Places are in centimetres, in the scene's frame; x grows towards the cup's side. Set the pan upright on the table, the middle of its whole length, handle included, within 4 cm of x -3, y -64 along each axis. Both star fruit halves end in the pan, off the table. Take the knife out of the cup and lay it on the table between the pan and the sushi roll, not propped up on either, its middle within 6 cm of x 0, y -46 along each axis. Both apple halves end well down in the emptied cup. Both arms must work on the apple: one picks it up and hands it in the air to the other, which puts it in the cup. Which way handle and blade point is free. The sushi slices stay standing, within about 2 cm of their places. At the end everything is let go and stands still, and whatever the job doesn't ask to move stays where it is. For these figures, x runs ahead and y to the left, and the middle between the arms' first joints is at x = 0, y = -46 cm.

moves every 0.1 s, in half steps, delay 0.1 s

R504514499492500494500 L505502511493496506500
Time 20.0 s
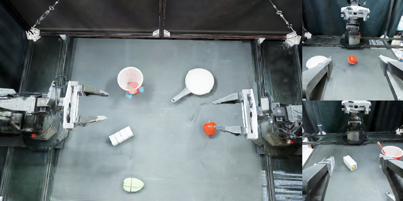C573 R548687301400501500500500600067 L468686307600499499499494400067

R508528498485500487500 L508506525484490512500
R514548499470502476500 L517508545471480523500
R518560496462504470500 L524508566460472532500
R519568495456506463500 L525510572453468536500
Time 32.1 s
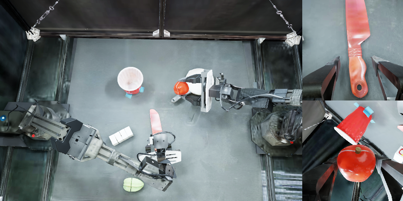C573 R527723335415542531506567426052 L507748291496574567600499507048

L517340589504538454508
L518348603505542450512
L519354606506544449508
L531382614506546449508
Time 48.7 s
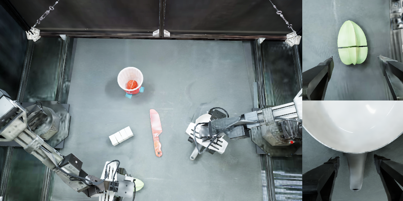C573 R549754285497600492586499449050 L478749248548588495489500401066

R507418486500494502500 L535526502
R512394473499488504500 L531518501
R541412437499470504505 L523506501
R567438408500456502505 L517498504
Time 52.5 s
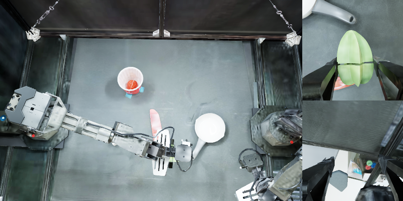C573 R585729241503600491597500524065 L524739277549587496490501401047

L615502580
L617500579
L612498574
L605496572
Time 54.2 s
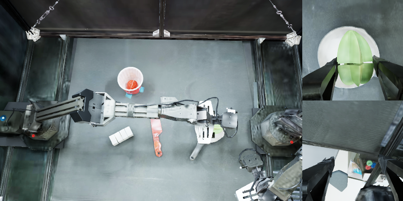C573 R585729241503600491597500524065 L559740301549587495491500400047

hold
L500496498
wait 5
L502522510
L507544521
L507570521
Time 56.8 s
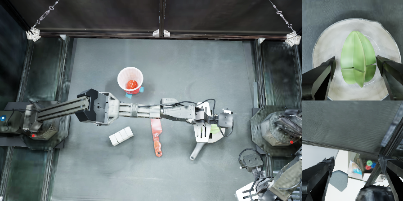C573 R585729241503600491597500524065 L560755304549587495491499400059

L494478499
L486454501
L474416502
L468380503
L458364504501500496506
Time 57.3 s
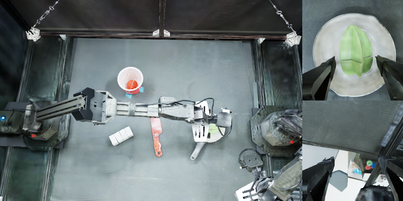C573 R585729241503600491597500524065 L557750304547588495491499400059

L450362506501500496506
L456386506501500496506
L466412506
L481448505
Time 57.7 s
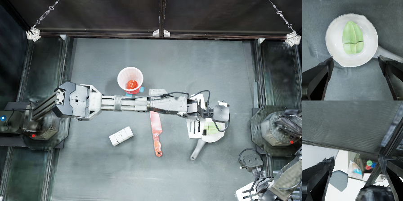C573 R585729241503600491597500524065 L550731304549587495490499400066

L491470504
L497480503
L497480503
L499480502
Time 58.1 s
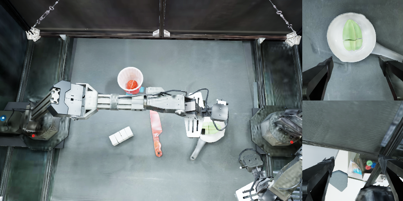C573 R585729241503600491597500524065 L548728304548587495490499400067

L499480502
L499484502
L500490502
L499496502
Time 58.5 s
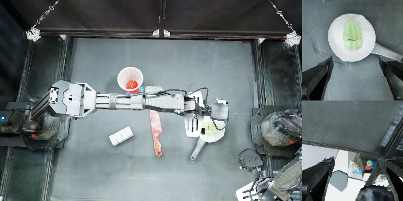C573 R585729241503600491597500524065 L548726304549587495490500400067

hold
hold
hold
hold
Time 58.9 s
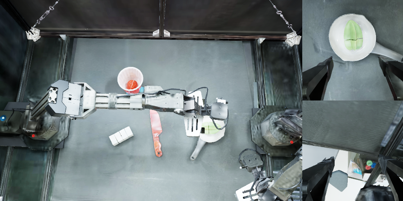C573 R585729241503600491597500524065 L548726304549587495490500400067

hold
hold
hold
hold
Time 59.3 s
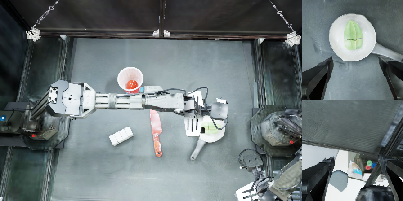C573 R585729241503600491597500524065 L548726304549587495490500400067

hold
hold
hold
hold
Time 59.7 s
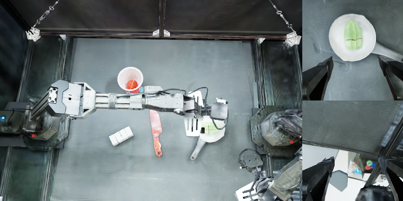C573 R585729241503600491597500524065 L548726304549587495490500400067

hold
hold
hold
hold
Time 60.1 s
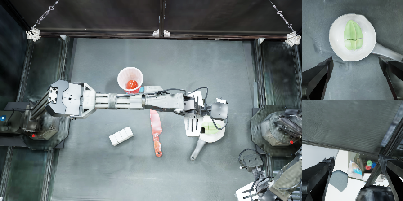C573 R585729241503600491597500524065 L548726304549587495490500400067

done
